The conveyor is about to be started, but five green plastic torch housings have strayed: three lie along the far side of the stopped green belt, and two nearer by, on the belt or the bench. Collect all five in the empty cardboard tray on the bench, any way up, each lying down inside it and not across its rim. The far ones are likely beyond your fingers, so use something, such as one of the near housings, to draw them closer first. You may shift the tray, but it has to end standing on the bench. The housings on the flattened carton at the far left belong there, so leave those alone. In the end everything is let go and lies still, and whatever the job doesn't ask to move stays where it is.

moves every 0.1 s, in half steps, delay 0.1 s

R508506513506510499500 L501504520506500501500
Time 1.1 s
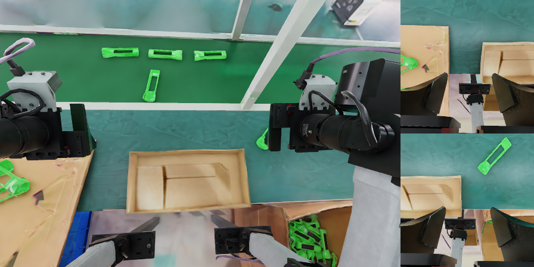C569 R567601285501590543599494511087 L439599277494589545600504504087

R516512527511518496500 L502508543512502502500
R533534547523540495500 L510530582522506501500
R548544562534558491500 L520546614530508502500
R561564570548574491500 L530564640538508502500
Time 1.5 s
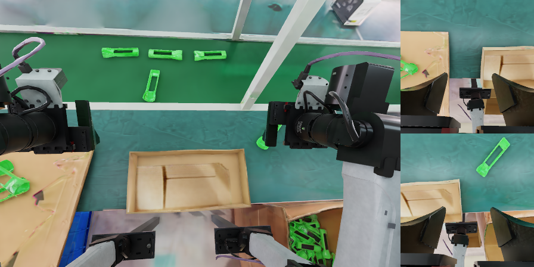C569 R569607288505590544600493502087 L440604282495588548600504502087

R571570581560584489500 L533564659548508503500
R571574583568584490500 L533562671554506502500
R570568587576582489500 L535558677559506501500
R561564580577570487500 L536558681563504499500
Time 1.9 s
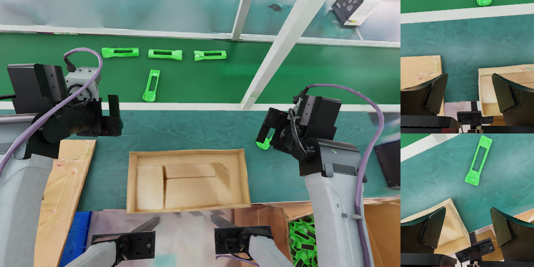C569 R577629293526582550594491466087 L446620300499580559600504496087

R552562572573560484500 L538558681565504499500
R535558554559540482500 L539550676567502500500
R518556539545526480500 L537540673571500498500
R508544525529514484500 L537534663571500496500
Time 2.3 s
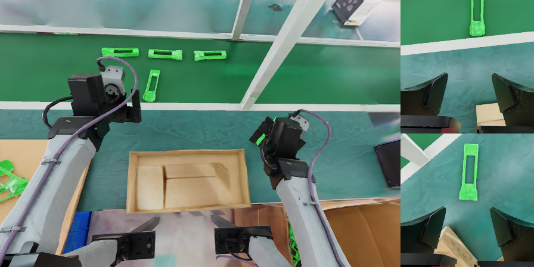C569 R581649297544569557582494443087 L452638322502567574600505493087

R502536514514508488500 L538530653572500494500
R506508515511508492500 L533526630563500495500
R506492515511506494500 L533524608555498494500
R506488511509506495500 L523510576541498496500
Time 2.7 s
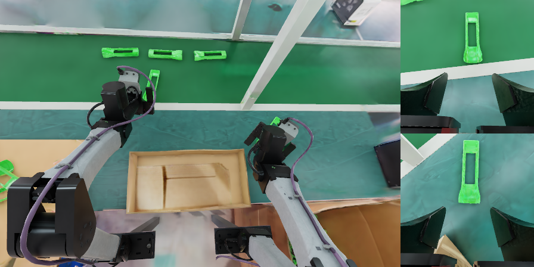C569 R581656298548565559581493442087 L458654340504549587600505493087

R505492505507506495500 L517504551531498496500
R504494503505506497500 L509488532523498497500
R504496503505504497500 L507484521516498498500
L506486513512500498500
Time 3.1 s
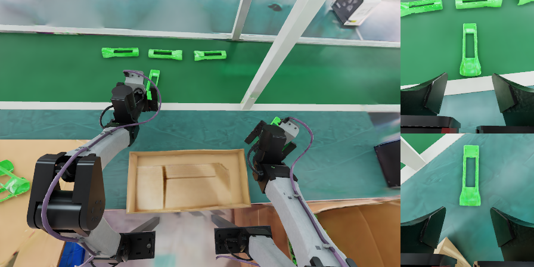C569 R581655299550562560580494441087 L460657347504539592600504494087

L507492509508500499500
L507496509508500499500
L507498507506500499500
L505500505
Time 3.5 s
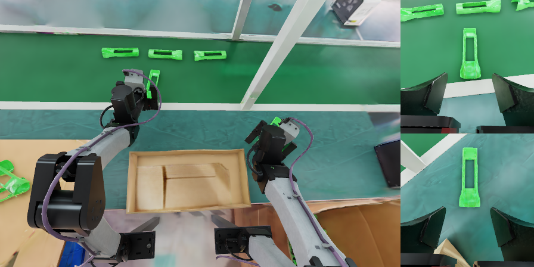C569 R582655299551561561579494439087 L460656348504536593600504494087

hold
hold
hold
hold
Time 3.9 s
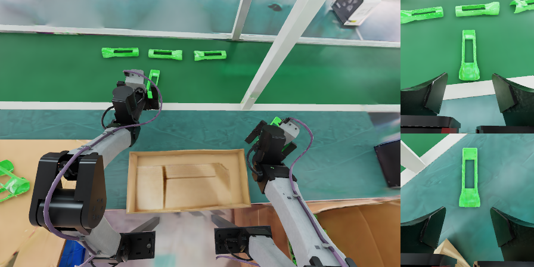C569 R582655299551561561579494439087 L460656348504535594600504494087

hold
hold
R503504510504500501500 L501508508500500500500
R507508523508498499500 L502514516502500500500
R520532531508500499500 L501534533
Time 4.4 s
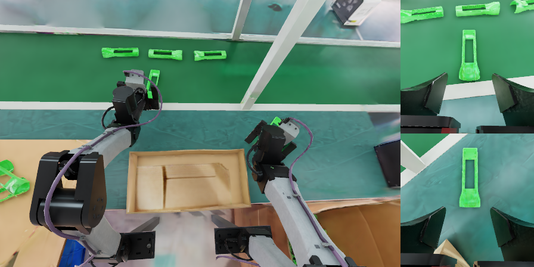C569 R582656300551561561579494439087 L460657348504535594600504494087

R529550537508500499500 L501544547
R528556528506500501500 L503536549508500499500
R523550522504498501500 L502522545510500499500
R512534518504496501500 L501504535512500500500
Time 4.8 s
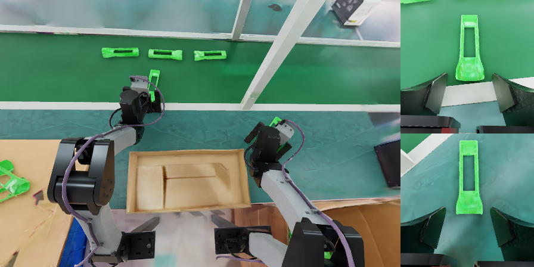C569 R585668302553562558578493437087 L461672351504540592600504494087

R506526513502494500500 L501492533512500500500
R505514509 L501490522508500501500
R505504507 L501488518
R505498509 L500488514
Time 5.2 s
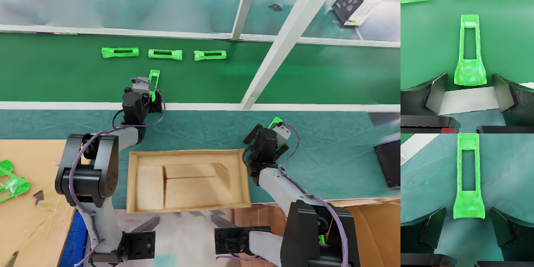C569 R585671303552561559578493438087 L461673354504536593600503495087

R503498507 L500488514
R503500505 L500488514
L500488514
R500500502500498502460 L500488512502500500460
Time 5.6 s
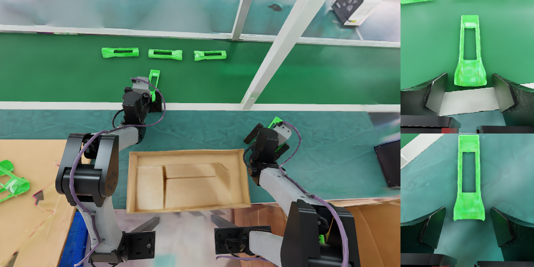C569 R586671303552561560579494439087 L461673354504536593600503495087

R498500502500498500460 L501490508502500500460
R500500502500500500460 L500496502500500500460
R500498502500500500460 L500502498498500500460
R500498502500500500460 L500502498498500500460
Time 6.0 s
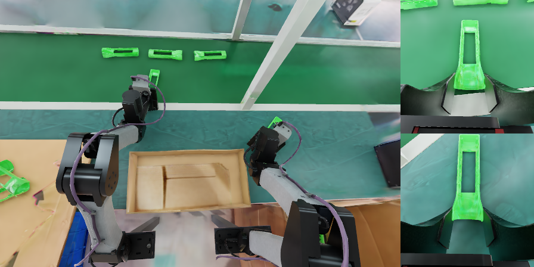C569 R586671303551561560579494439052 L461671356504534594600503495052

R500500500500500500460 L500502498498500500460
hold
hold
hold
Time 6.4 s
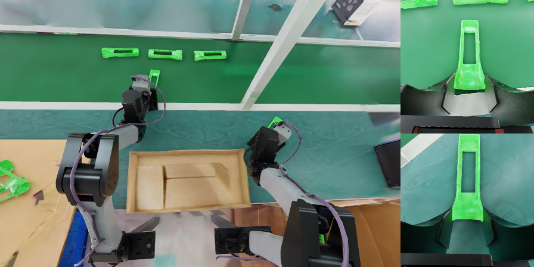C569 R586671303551561560579494439052 L461671355504535594600503495052

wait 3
R501476508508500499490 L500486502502500500490
R502452514516502498490 L499472504504500501490
R506376531550504493490 L503438510510500489490
R507300548583506488490 L504404517515500480490
R492250541610502482490 L485382548515492442490
R478238523621500477490 L466364580515486409490
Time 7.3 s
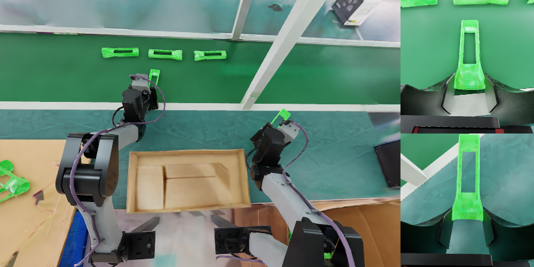C569 R586656307552546572579505439052 L461670356504535594600499496052

R438266495610486468490 L444370605513482383490
R408282478601474460490 L426410602503480371490
R379308472581466443490 L428480589486486364490
R363326470567466431490 L442526576474494361490
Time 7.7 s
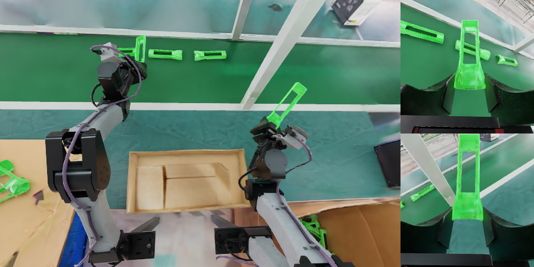C569 R575629310545500589588518456052 L452645376506519598586450504052

R355378513535474414490 L449528571476496361490
R358434558507486400490 L447506571482494362490
R383492622479504396490 L449490559489494381490
R406512660466516398490 L448484549494494400490
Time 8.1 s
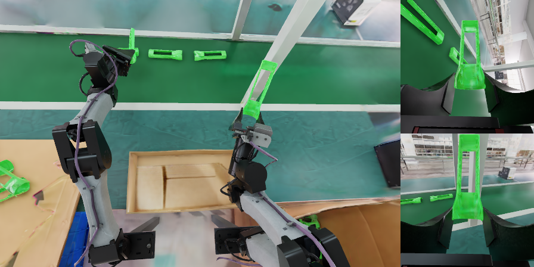C569 R552617316524476594595484472052 L442647390512520597539409514052

R435532678460526401490 L462492527498498431490
R453562683448534401490 L472498514498500455490
R469586681440536400490 L481506503498504473490
R477596683434536399490 L486504498500504486490
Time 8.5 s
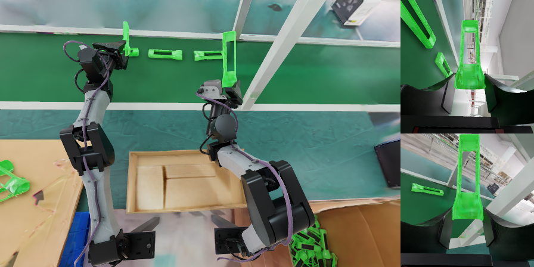C569 R540621347523481596573438470052 L436644396513515598507401515052

R483598673434530399490 L486506496499504492490
R488596666434524401490 L487508494501504494490
R489594646439516408490 L485508494
R494590635442508413490 L485506494
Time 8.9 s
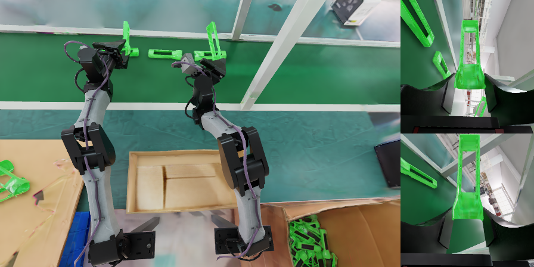C569 R533632377529493595533407483052 L437644397514515598502401515052

R498580609453502424490 L486508496
R499568591459496433490 L490506497
R497548558472494453490
R494530538482494471490 L506494501
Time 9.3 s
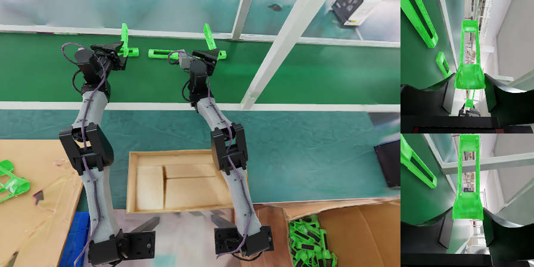C569 R532641396531499595499400499052 L434646396516516597501401516052

R493518517488494484490 L506490501
R493508509493496491490 L504492501
R495506505495496495490 L504494501
R497504504 L504498501
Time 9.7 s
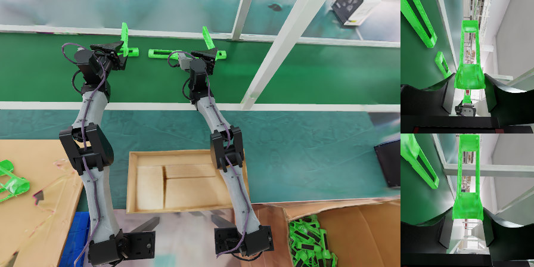C569 R531644399529502596490401505052 L434645396516515598501401515052

R497502504
R497502504
hold
hold
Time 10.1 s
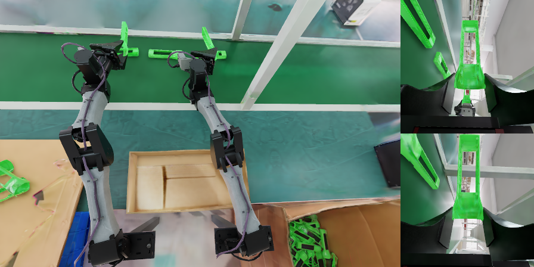C569 R531644399528502596490401505052 L434644396516514598501401514052

hold
R502504500
hold
hold
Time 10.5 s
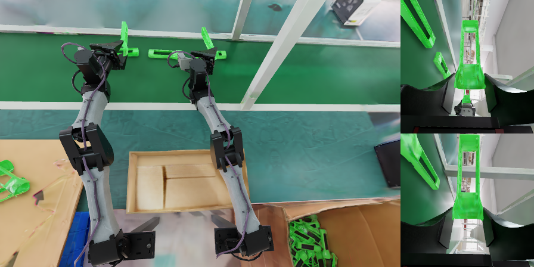C569 R531644399528503596489401506052 L434644396516514598501401514052

hold
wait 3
R500514502495498495490 L499514504492496497490
R499528506487494490490 L497532504487492494490
R499548508478490483490 L495552507477486491490
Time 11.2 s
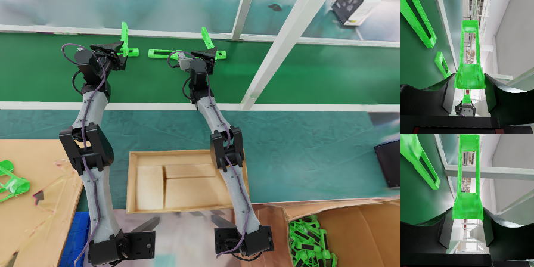C569 R531645400527503596488401507052 L434645396516514598501401514052

R503562510471486478490 L495574509468480485490
R500566512469482475490 L498588512462478484490
R498564514469476477490 L504590513462476484490
R500554512474480482490 L508570511470480487490
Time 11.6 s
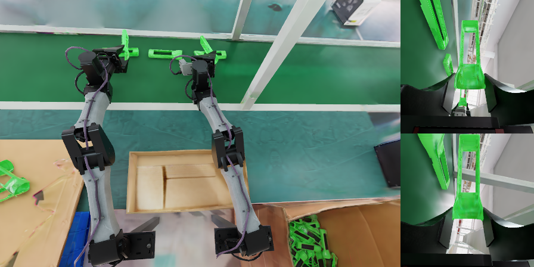C569 R532653401522513597478404518052 L433652397510524597495403525052

R501540508480482487490 L509552507475484490490
R502528488486506496490 L507540497478496497490
R499532465486526502490 L506544485476506498490
R495532439478542501490 L507552469467516501490
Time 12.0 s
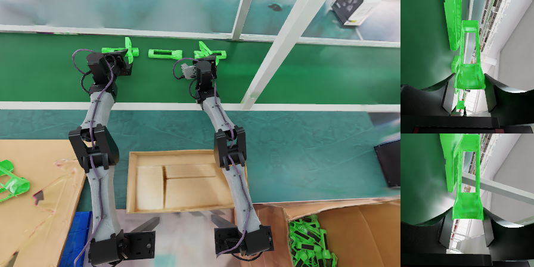C569 R533657403517518597473406522052 L435657398507531595490406532052

R501532413470558498490 L505558452459524502490
R490524404457548492490 L505532440455526502490
R485520399445536486490 L500504429456524500490
R487510413448524484490 L499498413448516494490
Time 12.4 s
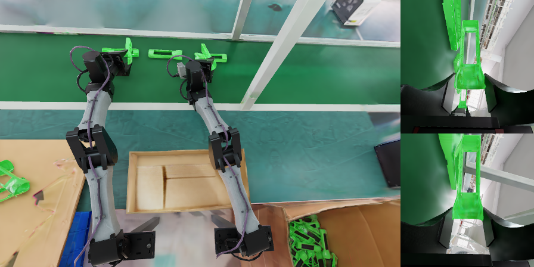C569 R530656396533523592482406530052 L434657396512535593496407536052

R488504428456514485490 L498494401445508492490
R492504456473508488490 L502492391447504492490
R493500479487502492490 L507492384449504492490
R493506491495500493490 L508490378454504493490
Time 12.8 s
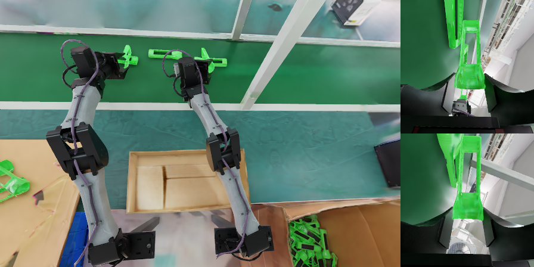C569 R528654391538531587482410540052 L434652384515552584495415553052

R494508497501500494490 L506486374458504494490
R496516487493502493490 L507486372466504495490
R499524478487504492490 L507484372474506496490
R500524462477508493490 L508486374480506497490
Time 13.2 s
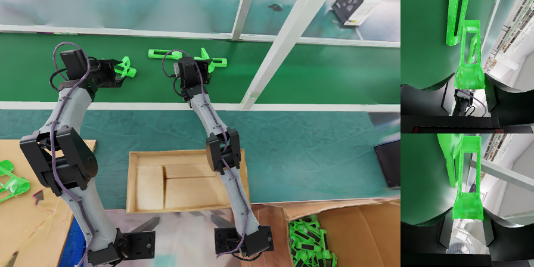C569 R528654391538531587481411540052 L435649368516562577494423563052

R500522445467510489490 L508488380486506498490
R499514423457514488490 L508492392490504499490
R500508401447516486490 L509494400492504499490
R499504383443518486490 L508496420492504497490
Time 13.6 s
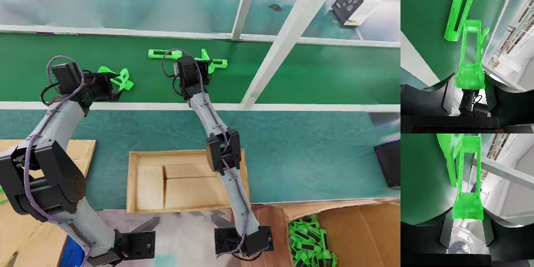C569 R527652388540537584483413546052 L436648353517564575494425566052

R497502372443520486490 L508498434490504497490
R495492372453518489490 L505488450486504496490
R492482377465516493490 L508480457481502495490
R494482374475512494490 L509440481486504498490
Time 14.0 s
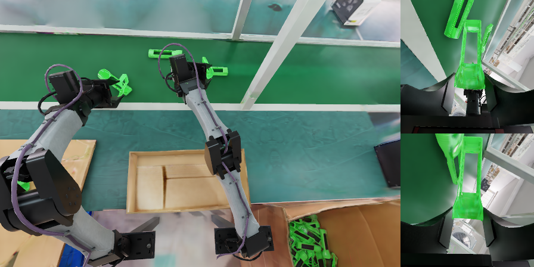C569 R525649376545549575488420559052 L436648348517564575493425566052

R496482376484508496490 L511398506496506501490
R502486379489506494490 L531384561519516511490
R502492387491504495490 L553388609543524521490
R504496408491502493490 L583434638555528524490
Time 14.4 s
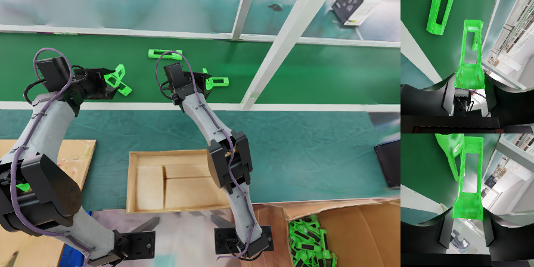C569 R525648362547553571488424564052 L436634354517561578496422562052

R505498422489502492490 L601482652559528525490
R507480440483500489490 L599508654560518517490
R509462451478500487490 L588498657565508512490
R493432452470488512490 L573494638557496498490
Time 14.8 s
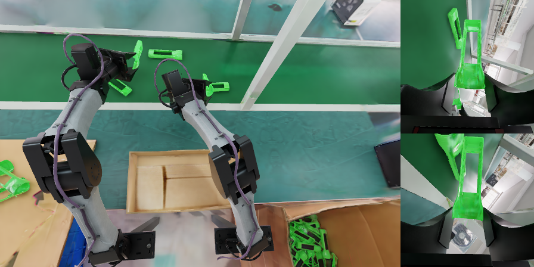C569 R525647355547554570488425565052 L452638376525543587511409541052

R475404452466478537490 L563494620547486485490
R462394412455462574490 L544492583531486482490
R458384373446452603490 L530490557520488485490
R476390323439446612490 L509474534514490490490
